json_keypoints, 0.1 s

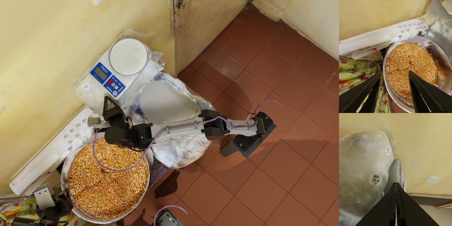R 484 70 295, 94 -33 -7, 8 0 100, 0. L 360 435 239, 53 -36 -77, -40 -90 14, 54. Camera 91 108 1303, 18 -16 -97, -70 -71 -2
{"right": {"points": [370.8, 109.6, 303.7, 483.0, 70.2, 284.9, 484.6, 70.2, 304.9]}, "left": {"points": [296.7, 477.6, 331.6, 345.5, 401.2, 244.6, 375.3, 468.3, 234.1]}}

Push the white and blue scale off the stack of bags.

{"right": {"points": [372.0, 111.6, 298.3, 483.9, 71.2, 279.3, 485.5, 71.1, 299.2]}, "left": {"points": [296.8, 477.7, 331.7, 345.5, 401.3, 244.7, 375.2, 468.3, 234.0]}}
